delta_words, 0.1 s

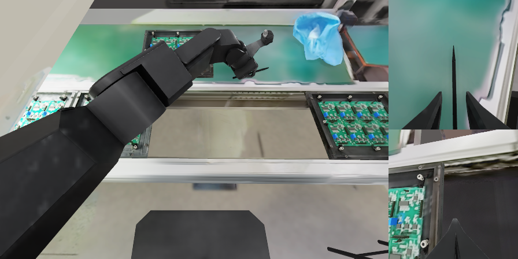R 652 435 297, -15 74 65, 98 20 -1, 0. L 190 416 474, 60 75 29, 32 10 -94, 31. Base. Camera 431, 0 86 50, 100 0 0

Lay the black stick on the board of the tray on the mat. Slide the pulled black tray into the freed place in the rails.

R right 0 tipaway 0 L left 1 down 1 away 1 tipaway 0 close 31 B500500500
